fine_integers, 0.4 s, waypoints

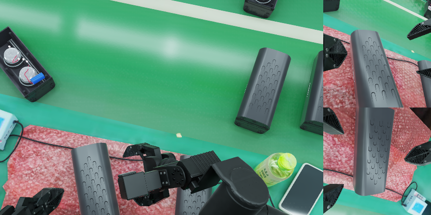R 340 111 116, -2 58 -82, 90 37 24, 90. L 265 268 118, 66 -27 -71, -75 -32 -57, 0. Camera 215 10 985, 33 6 -94, 18 -98 0
33974,11071,11578,-14223,-23047,-7134,9048,26521,26838,11758,-21371,16846,-10855,0

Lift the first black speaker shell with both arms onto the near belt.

33473,11590,10378,-14245,-22954,-7062,9046,26542,26919,11768,-21430,16807,-10864,0
